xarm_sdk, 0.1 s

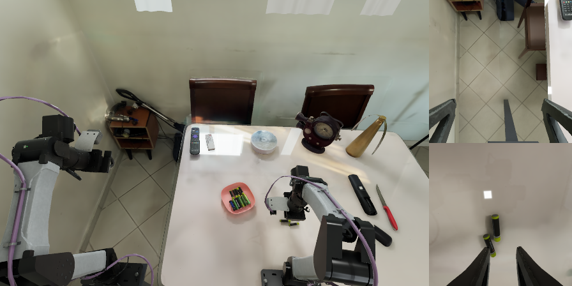R 227 -332 63, 3 0 -100, 100 -4 3, 26. L 277 356 305, 48 1 -88, -1 -100 -2, 90. Camera -109 -49 885, 64 2 -76, 4 -100 0
right.set_servo_cartesian([226.9, -332.4, 63.2, 178.0, 0.0, 87.9])
right.set_gripper_position(249)
left.set_servo_cartesian([277.0, 356.0, 305.2, -178.9, -28.9, -1.3])
left.set_gripper_position(849)

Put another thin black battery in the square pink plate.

right.set_servo_cartesian([219.6, -332.2, 60.0, 179.6, 0.3, 88.6])
right.set_gripper_position(251)
left.set_servo_cartesian([276.9, 356.2, 305.2, -178.9, -28.9, -1.2])
left.set_gripper_position(850)
